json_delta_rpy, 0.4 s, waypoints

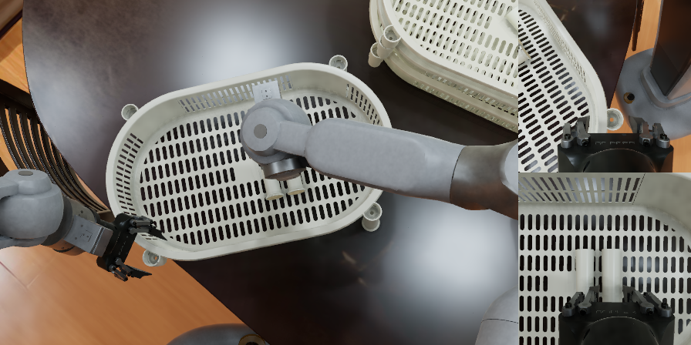R 464 -54 64, 13 -12 -98, 25 -96 15, 36. L 279 166 76, -9 -48 -87, -94 34 -9, 62. Camera 171 -17 1194, 23 1 -97, 6 -100 0

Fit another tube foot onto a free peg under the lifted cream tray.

{"right": {"position": {"x": -0.1, "y": -0.6, "z": -2.3}, "rotation": {"roll": 0.0, "pitch": 0.0, "yaw": -0.1}, "grip": 0.30}, "left": {"position": {"x": 1.0, "y": -1.7, "z": -4.7}, "rotation": {"roll": -0.2, "pitch": -0.1, "yaw": -0.1}, "grip": 0.57}}
